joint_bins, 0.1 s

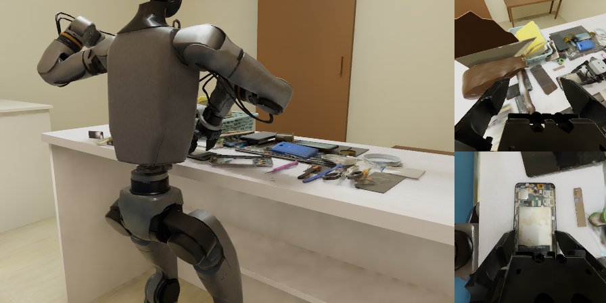R joints -49 -39 62 -38 57 66 0, 158 20 16, 4 52 -85, 100 -6 0, 69. L joints 40 66 99 -36 -61 84 -61, 163 277 227, 74 -32 -59, -38 -93 2, 82. Camera -566 -657 234, 76 61 -22, 62 -78 0

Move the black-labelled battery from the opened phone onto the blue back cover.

128 128 128 128 128 127 128 143 128 128 128 128 128 128 128 255
